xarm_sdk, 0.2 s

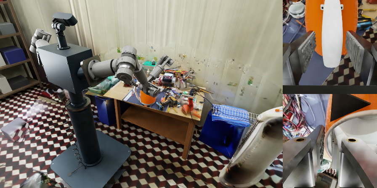R 583 -189 209, 20 48 -85, -91 -22 -34, 8. L 453 -123 212, 58 -50 -64, -64 -77 1, 40. Camera -555 -860 910, 70 47 -54, 56 -83 0
right.set_servo_cartesian([582.7, -188.5, 208.6, -158.4, 23.3, -67.4])
right.set_gripper_position(82)
left.set_servo_cartesian([453.2, -122.9, 212.1, 179.4, -50.0, -39.6])
left.set_gripper_position(417)

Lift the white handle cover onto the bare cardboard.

right.set_servo_cartesian([582.8, -188.7, 208.6, -158.5, 23.3, -67.5])
right.set_gripper_position(0)
left.set_servo_cartesian([452.0, -123.8, 212.3, 179.5, -50.0, -39.8])
left.set_gripper_position(278)
